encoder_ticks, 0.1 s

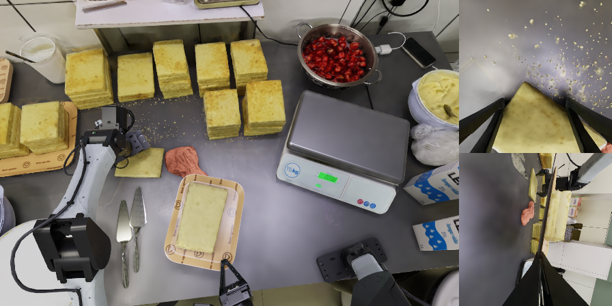R joints 99 115 81 -70 73 13, 109 16 146, 96 7 -28, 28 5 96, 2. L joints -16 145 126 -55 -10 -29, 541 219 15, 31 9 -95, 26 -97 -1, 94. Camera 142 4 798, 34 -13 -93, -31 -95 1
3172,3356,2965,1248,2877,2200,2,1871,3695,3481,1421,1938,1717,94

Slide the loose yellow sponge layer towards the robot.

3096,3258,2929,1183,2875,2186,0,1825,3623,3387,1463,1995,1850,93
